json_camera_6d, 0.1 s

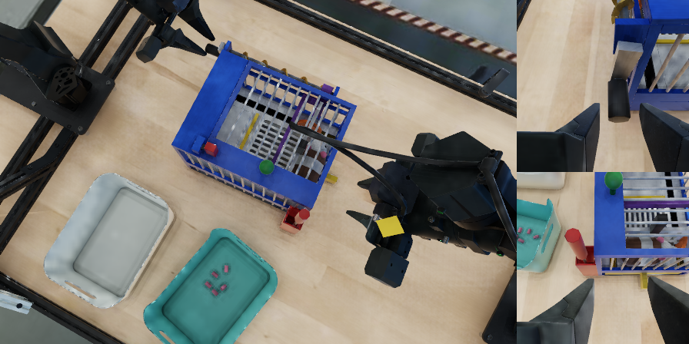R 134 38 511, -52 -6 85, 42 -89 20, 35. L -95 -226 690, 69 46 55, -42 88 -21, 28. Camera 732, 0 -22 -97
{"right": {"position": [0.134, 0.038, 0.511], "rotation": [-0.742, -0.461, -0.488, 0.420, -0.886, 0.198], "gripper": 0.035}, "left": {"position": [-0.095, -0.226, 0.690], "rotation": [0.585, 0.093, -0.806, -0.424, 0.882, -0.206], "gripper": 0.028}}

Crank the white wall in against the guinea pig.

{"right": {"position": [0.134, 0.038, 0.511], "rotation": [-0.741, -0.461, -0.488, 0.421, -0.885, 0.198], "gripper": 0.036}, "left": {"position": [-0.115, -0.240, 0.673], "rotation": [0.581, 0.096, -0.808, -0.426, 0.882, -0.202], "gripper": 0.028}}
